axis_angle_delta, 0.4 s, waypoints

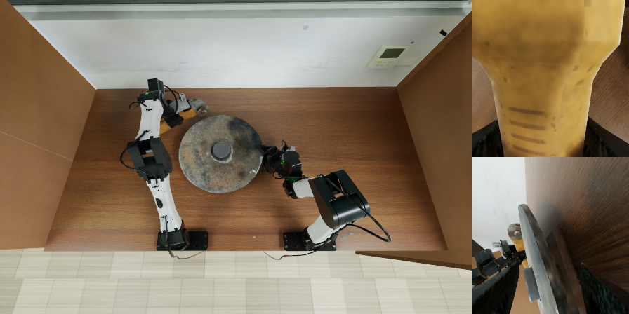R 364 -74 66, 72 58 -39, -34 -19 -92, 61. L 541 319 66, 31 -12 -94, -81 -55 -20, 61. Camera 10 31 897, 37 1 -93, 0 -100 -1

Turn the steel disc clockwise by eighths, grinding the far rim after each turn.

right position: 6.9 1.8 -0.4; rotation: -0.05 -0.11 0.99 31.9; gripper: 6.2
left position: 0.2 0.0 0.0; rotation: 0.51 -0.39 -0.77 0.2; gripper: 2.0
